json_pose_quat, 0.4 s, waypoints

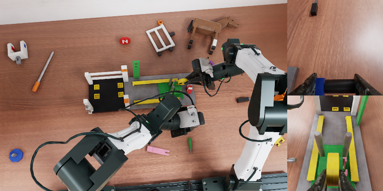R 379 -139 101, -2 87 -49, 100 2 0, 11. L 228 -141 88, 8 -83 -55, -100 -6 -6, 37. Camera 49 61 910, 33 -4 -94, -8 -100 1
{"right": {"position": [0.379, -0.139, 0.101], "rotation": [0.359, -0.604, -0.618, -0.354], "gripper": 0.011}, "left": {"position": [0.228, -0.141, 0.088], "rotation": [0.305, 0.633, -0.613, 0.360], "gripper": 0.037}}

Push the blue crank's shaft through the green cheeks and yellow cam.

{"right": {"position": [0.377, -0.139, 0.100], "rotation": [0.361, -0.605, -0.616, -0.352], "gripper": 0.000}, "left": {"position": [0.235, -0.145, 0.082], "rotation": [0.343, 0.612, -0.617, 0.357], "gripper": 0.024}}
